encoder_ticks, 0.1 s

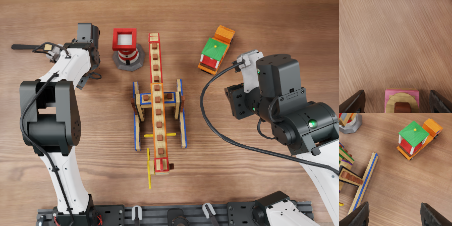R joints 20 65 70 -55 0 0, 288 -150 265, 60 21 -77, 32 -95 0, 49. L joints -2 127 88 -38 -28 -63, 459 314 21, 21 46 -86, 90 -43 -1, 61. Camera 27 25 885, 31 -2 -95, -3 -100 1
2275,2793,2849,1420,2049,2049,49,2023,3489,3049,1616,1734,1332,61

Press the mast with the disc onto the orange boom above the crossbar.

2275,2793,2849,1420,2049,2049,49,2024,3492,3049,1625,1745,1345,61
